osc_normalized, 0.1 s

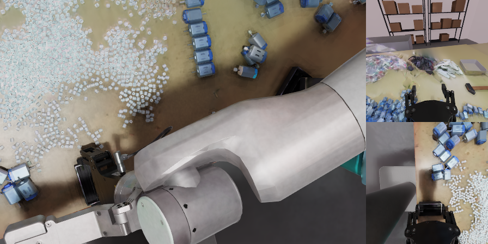R 190 52 21, -1 24 -97, 100 -1 -1, 57. L 570 232 254, 96 -13 -26, -14 -99 -1, 70. Camera 346 94 694, -16 -26 -95, -27 -91 30

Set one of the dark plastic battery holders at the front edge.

[0.010, -0.003, 0.000, -0.002, -0.012, -0.014, -1.00, 0.000, 0.000, 0.000, 0.000, 0.000, 0.000, -1.00]
